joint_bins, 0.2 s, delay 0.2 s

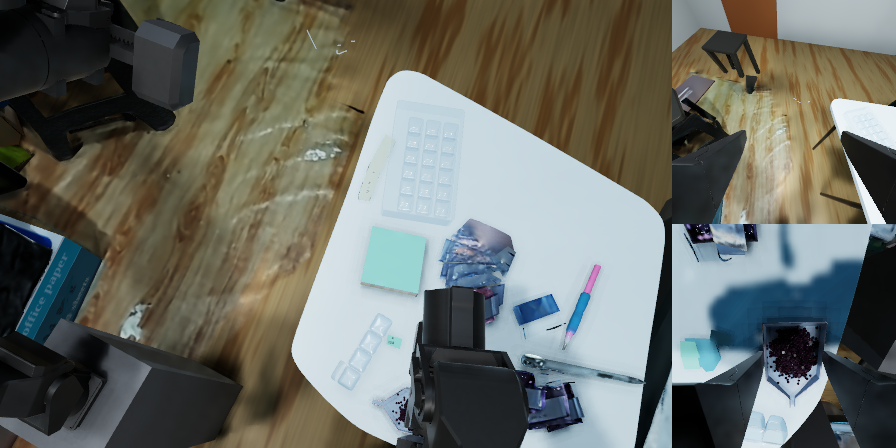R joints 21 78 39 -52 0 98, 172 -164 21, -4 -2 -100, -97 -23 4, 52. L joints 1 70 74 -44 -1 -1, 353 238 284, 76 2 -64, 4 -100 1, 86. Camera 134 -69 683, 29 15 -94, 44 -90 0

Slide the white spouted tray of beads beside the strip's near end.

130 128 127 130 129 129 194 128 128 128 128 128 128 255
